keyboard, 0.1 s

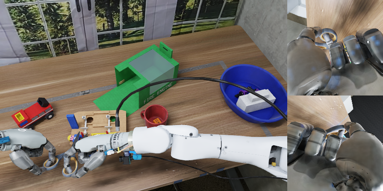R -211 715 263, -48 62 -62, 67 -20 -72, 4, tips -49 -155 228, -49 -166 230, -23 -142 136, -2 -144 133, 17 -151 126. L -286 720 283, 17 90 -40, 27 34 90, 5, tips -71 155 214, -73 169 216, -45 148 126, -24 150 123, -4 157 116. Camera 852, 0 79 61, 100 0 0

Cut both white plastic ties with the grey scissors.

R> d1 s2 i1 e1 x4 L> d2 r2 s4 i1 q1 x5
